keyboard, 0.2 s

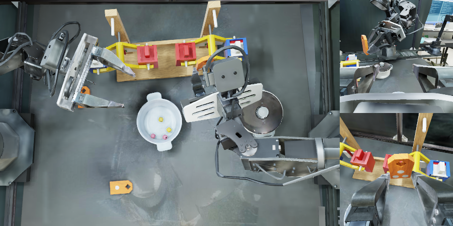R 65 625 163, -26 54 80, 96 3 29, 33. L -99 607 118, 94 11 -32, -31 -7 -95, 58. Camera 857, -1 99 12, 100 1 0

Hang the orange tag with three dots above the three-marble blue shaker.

R> a12 r3 s24 i1 q8 j1 x33 L> d17 r9 s12 e5 l4
